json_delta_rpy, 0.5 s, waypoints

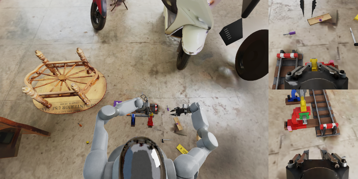R 502 -348 151, 10 56 -82, 99 -17 0, 31. L 496 -146 166, -3 -50 -87, -100 6 0, 12. Camera 46 17 1541, 47 1 -88, 0 -100 -1

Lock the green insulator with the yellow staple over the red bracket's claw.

{"right": {"position": {"x": 0.1, "y": 0.0, "z": 0.1}, "grip": 0.33}, "left": {"position": {"x": -2.7, "y": -0.4, "z": -7.0}, "rotation": {"roll": 0.8, "pitch": -0.2, "yaw": 0.4}, "grip": 0.00}}
